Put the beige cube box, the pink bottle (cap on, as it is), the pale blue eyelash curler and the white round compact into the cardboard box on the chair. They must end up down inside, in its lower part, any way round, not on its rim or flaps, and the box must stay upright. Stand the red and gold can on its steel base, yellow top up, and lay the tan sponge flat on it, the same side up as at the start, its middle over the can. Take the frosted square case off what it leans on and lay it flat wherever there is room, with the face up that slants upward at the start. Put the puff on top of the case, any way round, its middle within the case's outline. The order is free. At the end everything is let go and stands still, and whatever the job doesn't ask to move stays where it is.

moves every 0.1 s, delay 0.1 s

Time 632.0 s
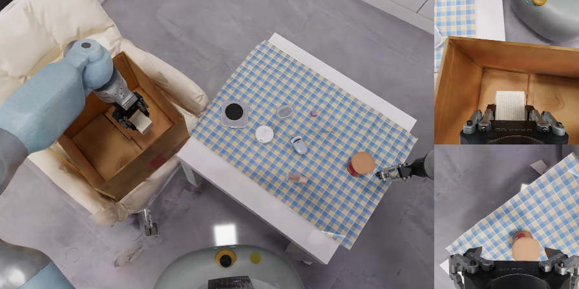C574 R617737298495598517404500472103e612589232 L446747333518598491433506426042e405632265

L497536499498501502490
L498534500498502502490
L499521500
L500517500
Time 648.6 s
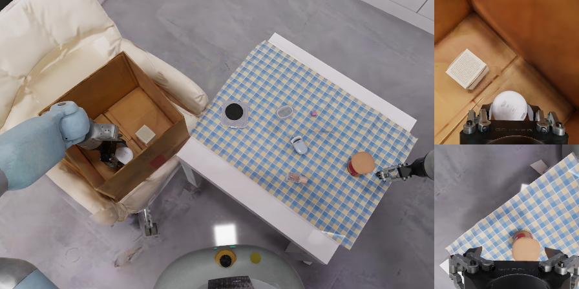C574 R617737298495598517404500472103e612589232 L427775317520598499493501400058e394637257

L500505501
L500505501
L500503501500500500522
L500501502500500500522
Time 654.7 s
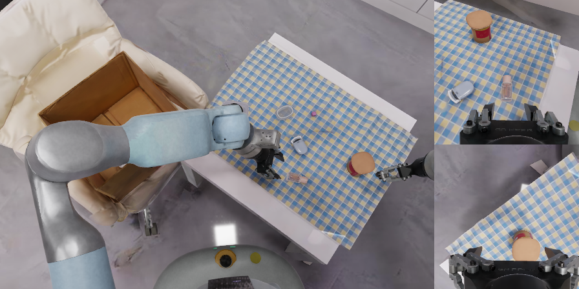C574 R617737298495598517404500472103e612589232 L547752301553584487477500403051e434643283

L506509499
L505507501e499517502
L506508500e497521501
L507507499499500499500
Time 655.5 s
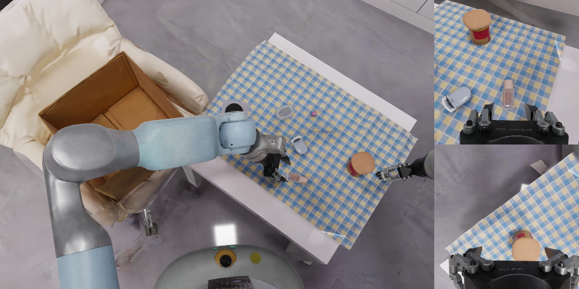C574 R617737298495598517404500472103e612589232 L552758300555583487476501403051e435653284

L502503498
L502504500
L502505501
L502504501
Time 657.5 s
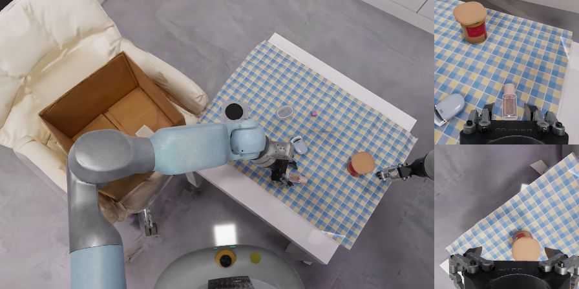C574 R617737298495598517404500472103e612589232 L559768299555582486474501404051e441665285

L504502500
L503502500
L502501500500500500460
L502500500500500500460
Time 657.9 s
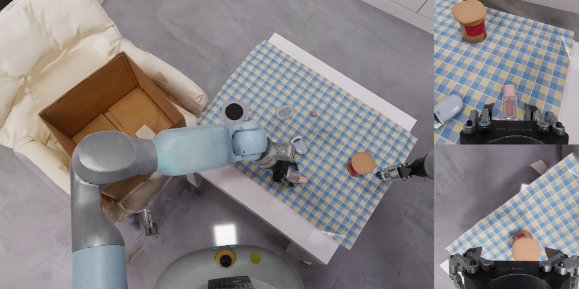C574 R617737298495598517404500472103e612589232 L560770298555582486474501403046e441667285

L501500500500500500461
L501500499500500500476
L501500499500500500476
L501500499500500500476
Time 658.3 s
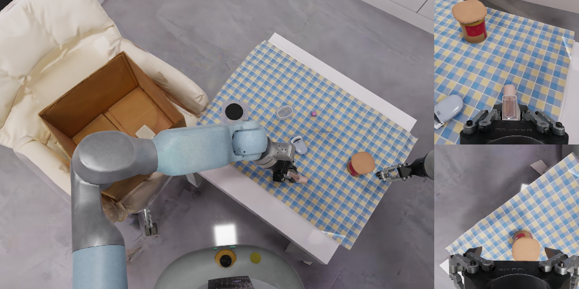C574 R617737298495598517404500472103e612589232 L561770299555582486474501403025e441667285

L500495500
L499489500
L492475502
L485466505
L476459508
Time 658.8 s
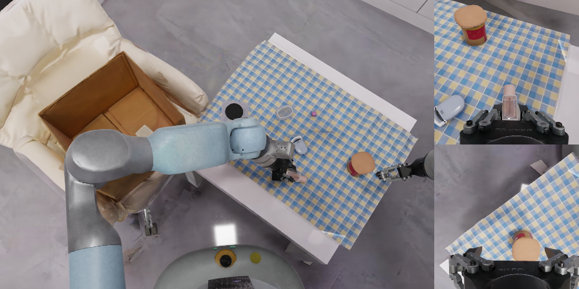C574 R617737298495598517404500472103e612589232 L558764299555582486474500403025e438663284

L470456508
L470460509
L473466508
L485481503
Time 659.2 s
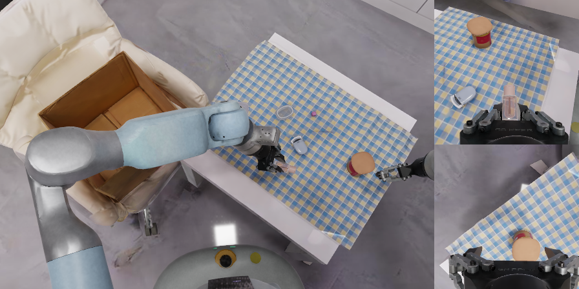C574 R617737298495598517404500472103e612589232 L546748302555582486474500403025e428653282

L496493501
L501498497
L501499499
hold
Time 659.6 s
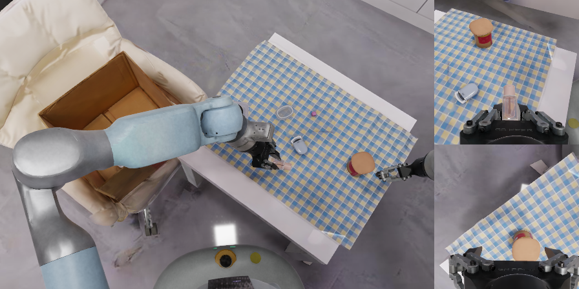C574 R617737298495598517404500472103e612589232 L544745303555582486474501403025e424650280

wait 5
L494493502
L488486505500500501490
L476475512501500502490
L468467514502501503490
L464466518503501504490
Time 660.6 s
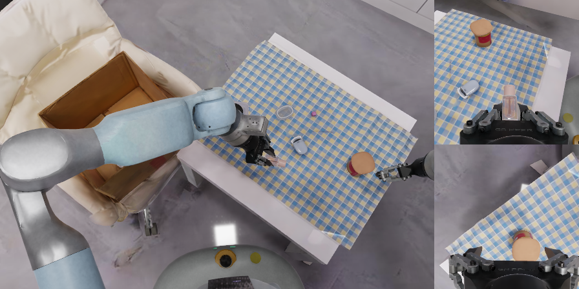C574 R617737298495598517404500472103e612589232 L537738305553583485473500404025e421645278

L465469516503501504490e487467486
L466474516502500504490e489470486
L466477516502500504490
L468481516502500503490
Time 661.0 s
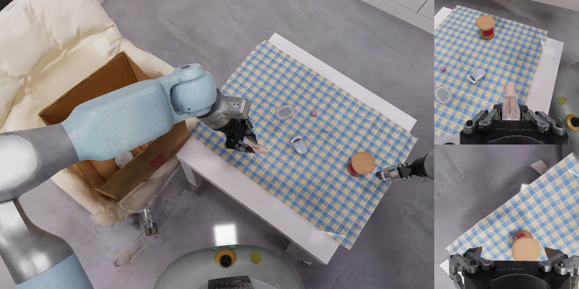C574 R617737298495598517404500472103e612589232 L524726311548587486471501404025e416633273

L469483515502500503490
L470484515502500504490
L470485515502500504490
L470486515502500503490
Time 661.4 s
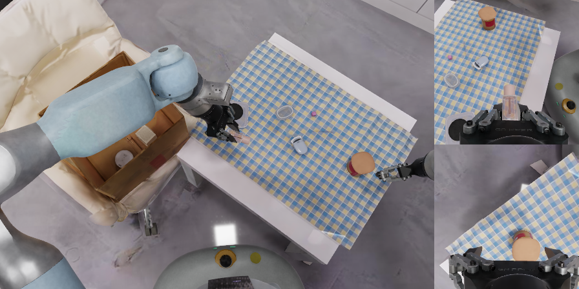C574 R617737298495598517404500472103e612589232 L511718316544589488470502405025e412628269

L468487515502500503490
L468489515502500504490
L468490516502500504490
L468491516502500503490
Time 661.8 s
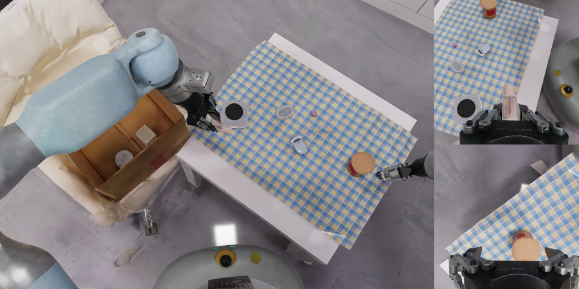C574 R617737298495598517404500472103e612589232 L499713321539591489468502405025e409624265

L466492516502499503490e496489491
L466495515502500504490e498489492
L466496515502500504490
L466498516502500504490
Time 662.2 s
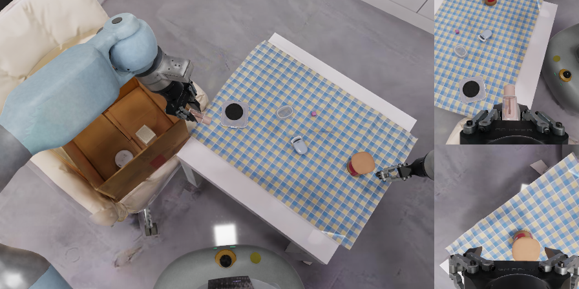C574 R617737298495598517404500472103e612589232 L487711326535593491467503406025e408621263

L465499516502500504490
L466501515502499503490
L466503515501499503490e501494497
L466507514501500504490e504493499
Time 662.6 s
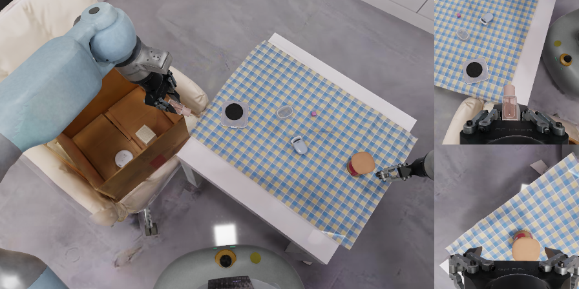C574 R617737298495598517404500472103e612589232 L473711332530595493466504406025e407620261

L466508515502500505490
L467510514501500504490
L468513513501500503490
L468517512501500504490
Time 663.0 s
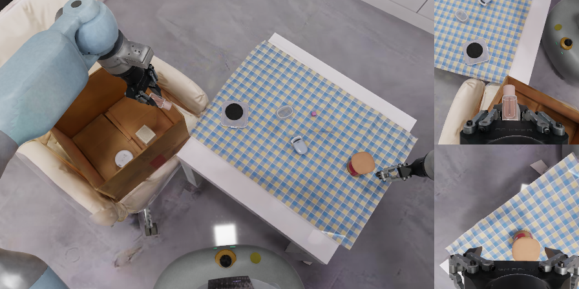C574 R617737298495598517404500472103e612589232 L461714337525597494464504407025e408619262

L469519512501500504490e505501505
L472521512501500504490e507501506
L471522511501500504490
L474524510501500504490
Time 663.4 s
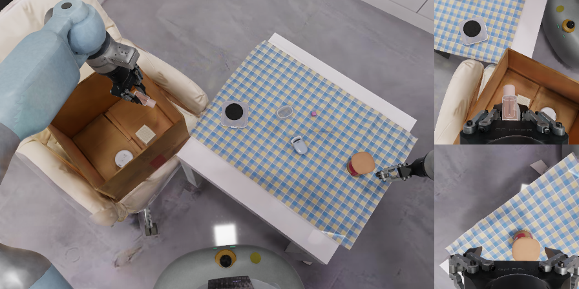C574 R617737298495598517404500472103e612589232 L449721342520598496463503407025e409621263

L476527509501500504490
L479529508501500504490
L480530508500500504490e507510509
L482531506500501504490e508510510
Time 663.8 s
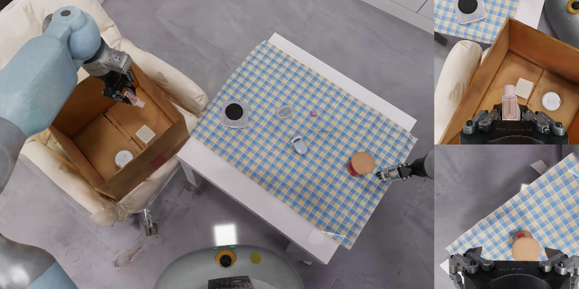C574 R617737298495598517404500472103e612589232 L440732346515599497462503407025e409626266

L482532506501500504490
L484533505501500504490
L486534504500501504490
L489534503500501503490
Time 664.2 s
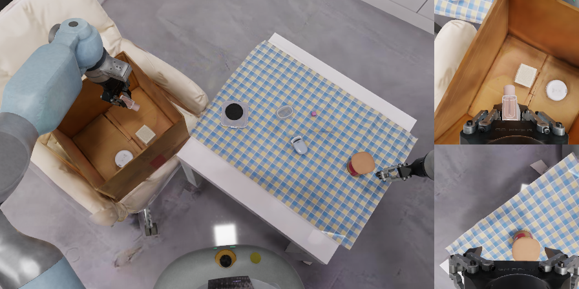C574 R617737298495598517404500472103e612589232 L434744349509600498461502408025e412631270

L489535503501500504490
L490536502501501504490
L493535501501501504490
L494522500
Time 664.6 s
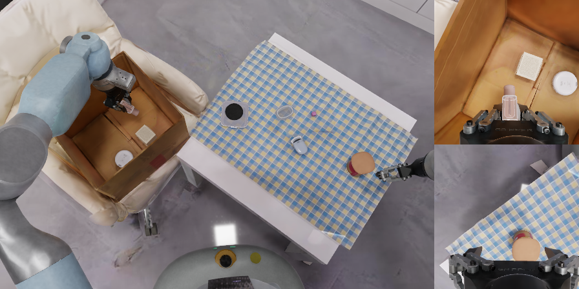C574 R617737298495598517404500472103e612589232 L431758350504600500459502409025e414638273

L496518499
L496519502501500502490
L497518499
L498512499
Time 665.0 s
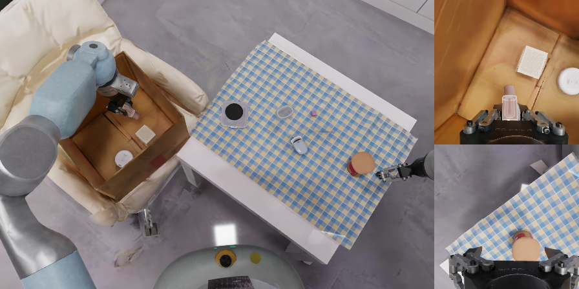C574 R617737298495598517404500472103e612589232 L430766350502600501459501409025e415642275

L496509501500500502490
L497511501
L498512500
L497510500
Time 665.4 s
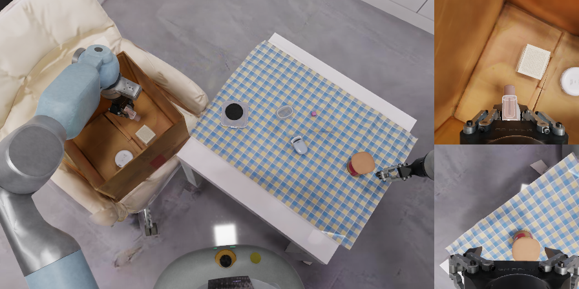C574 R617737298495598517404500472103e612589232 L429769350501600500459501409025e417644276

L498508500
L499507500
L498505500
L498505500
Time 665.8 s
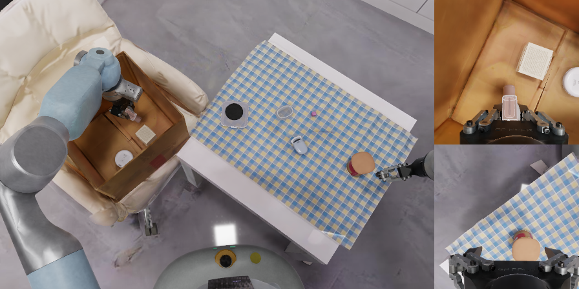C574 R617737298495598517404500472103e612589232 L429772350501600500459501409025e417646277

L498506500
L499507499
L498506499
L498503500501500501522
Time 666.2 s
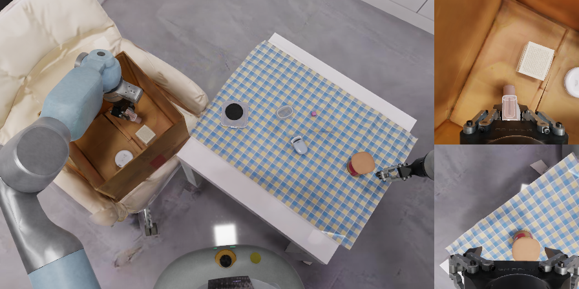C574 R617737298495598517404500472103e612589232 L429774350501600500459501409025e417647277

L498502500501500501522
L499501499500500501518
L498501500500500501505
hold
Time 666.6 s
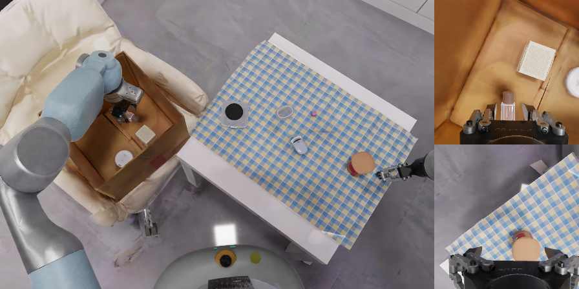C574 R617737298495598517404500472103e612589232 L429774350500600501459501409044e417647277

hold
L498501499
L498501499
hold
hold
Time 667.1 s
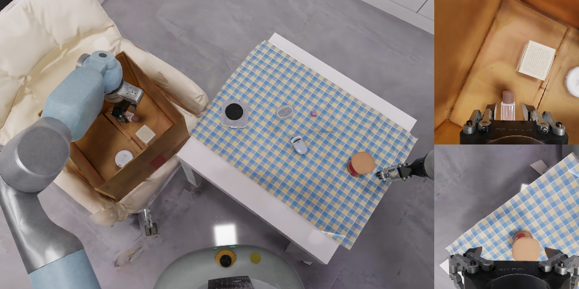C574 R617737298495598517404500472103e612589232 L429775350499600501459501409044e417647277

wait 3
L500490500
L500481500
L501462501501498498500
L503449500501496496500
L507441501503495494500
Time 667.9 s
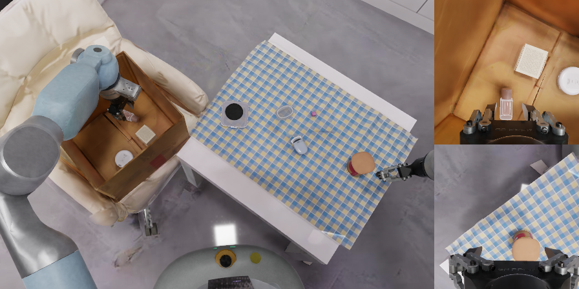C574 R617737298495598517404500472103e612589232 L429764350501600501461501408044e415640274

L511442499504495494500
L516444495503495494500
L522445494503495494500
L529448493504495494510
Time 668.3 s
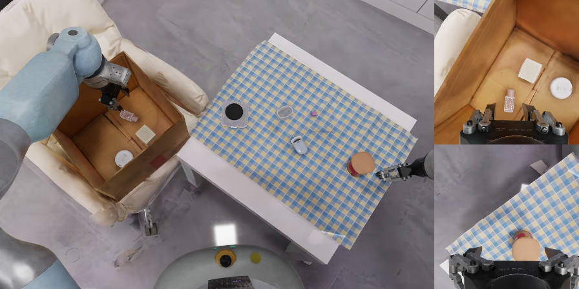C574 R617737298495598517404500472103e612589232 L433741349508599506469508405044e408627266

L534451491504496494510
L537460490504496493517
L537467490505496493512
L535477489504496494515
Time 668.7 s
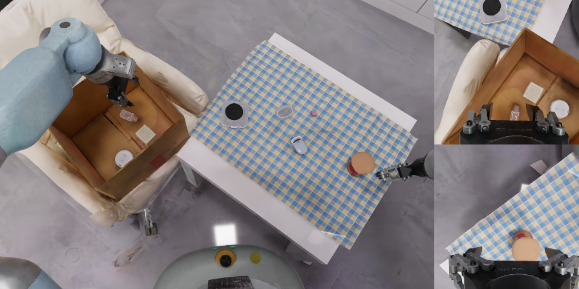C574 R617737298495598517404500472103e612589232 L446723346516598513478517404059e405617258

L535482489504496494510
L534487490504496493513
L535489489504497493509
L535493489503497494510
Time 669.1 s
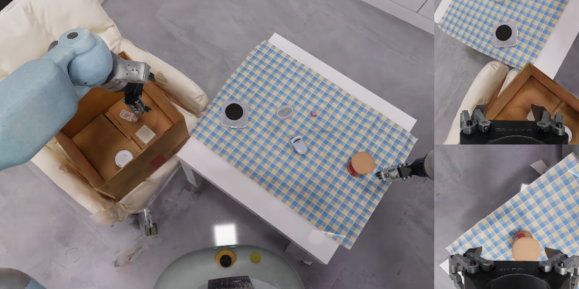C574 R617737298495598517404500472103e612589232 L459716343523595521487525404075e402614252

L536495489503496494507
L536497490502496493500
L536499489502497493500
L535503489502497494500
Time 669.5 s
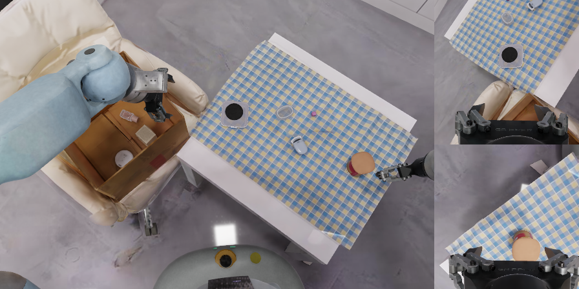C574 R617737298495598517404500472103e612589232 L473714340530591527495530405084e400614251

L536505487501497494500
L536507488500496494500e506500506
L535508489500496494500e509499508
L533511489500497495500
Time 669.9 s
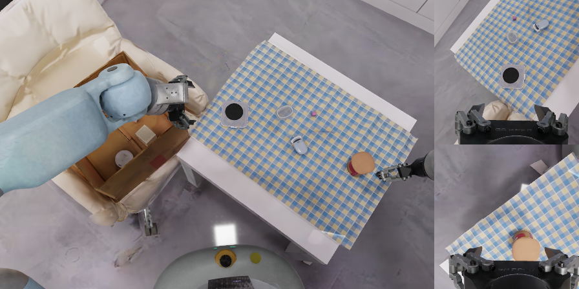C574 R617737298495598517404500472103e612589232 L487715336536588532505532405084e401616253

L533512489500497495500
L535513489499497494500
L535513489498497494500e516500514
L533515490498496495500e520498515
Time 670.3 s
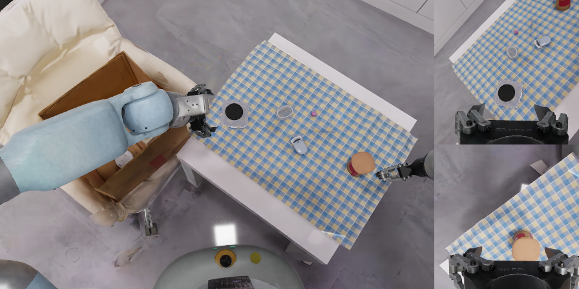C574 R617737298495598517404500472103e612589232 L501720333541584534513531406084e404618257

L530515491498496496500
L531517490497497495500
L533517491497497495500
L532518491496496495500e523505518
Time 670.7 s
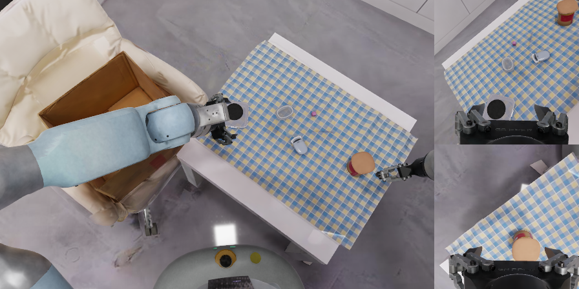C574 R617737298495598517404500472103e612589232 L513726330545582535521528406084e411620264

L532518491496496495500e525503517
L528519495497496497500
L528520495496496496500
L530519494496495495500
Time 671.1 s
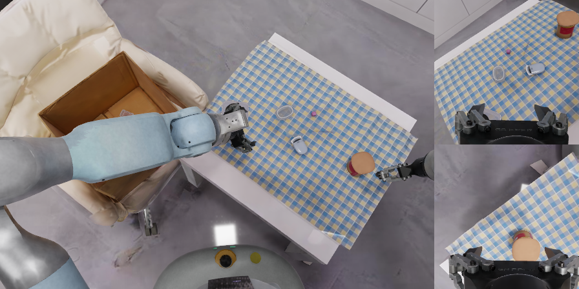C574 R617737298495598517404500472103e612589232 L525733327548581533529521407084e419624271

L530520495496495495500
L531520494496496496500
L529520495496495496500
L529520495496495496500
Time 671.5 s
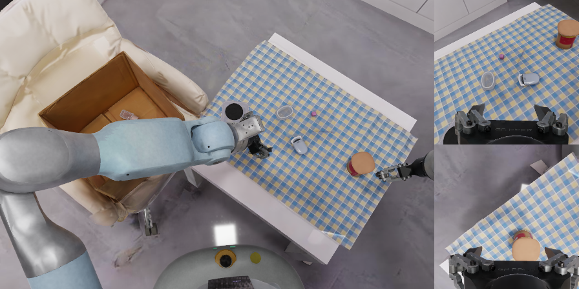C574 R617737298495598517404500472103e612589232 L536742325550580532536515408084e426632277

L529522495496495496500
L529522496496495495500
L527522496496495495500e511539510
L516513498498496497500e502531505
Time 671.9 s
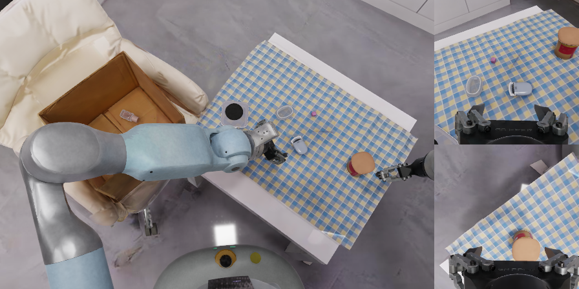C574 R617737298495598517404500472103e612589232 L547751323552579532544508410084e433642282

L515512497498497498500
L517511499498497497500
L514510498498498498500e504523502
L509507500499498499500e499522501
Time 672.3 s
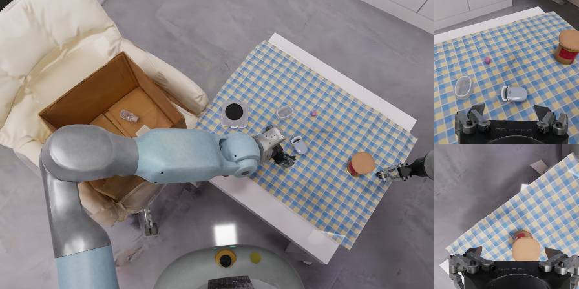C574 R617737298495598517404500472103e612589232 L553756322553579532547504412084e435652284

L508505500499498498500
L507506500499498498500
L509506500
L507503500
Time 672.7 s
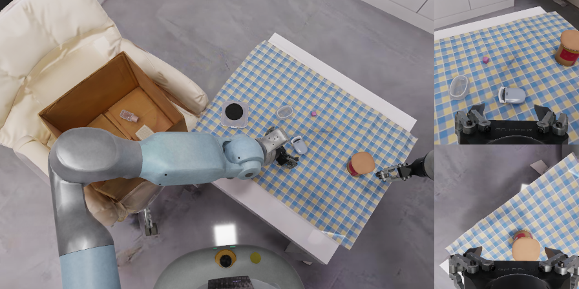C574 R617737298495598517404500472103e612589232 L556759322553578532549503413084e436658284

L505502500500498498500e498516499
L505503501e497518499
L505505498
L504502500
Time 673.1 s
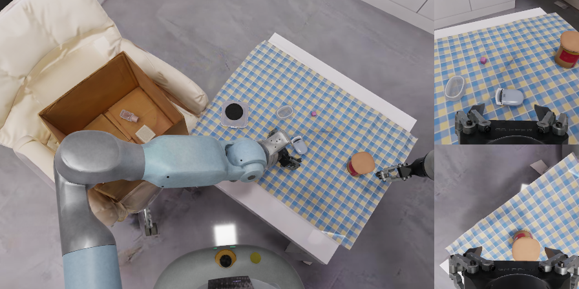C574 R617737298495598517404500472103e612589232 L558760322554577533551502414084e436663284

L504501501499499499500
L504503500
L505503501
L505503500
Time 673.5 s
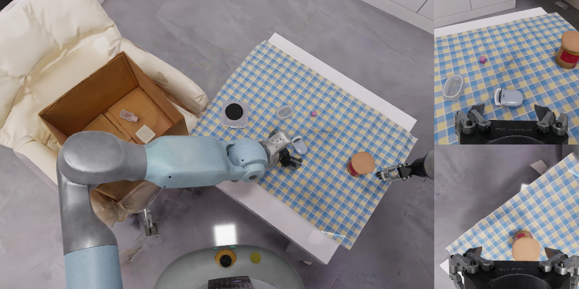C574 R617737298495598517404500472103e612589232 L559761322554578533551501414084e437664284

L503501500
Le499506499
Le499506499
hold
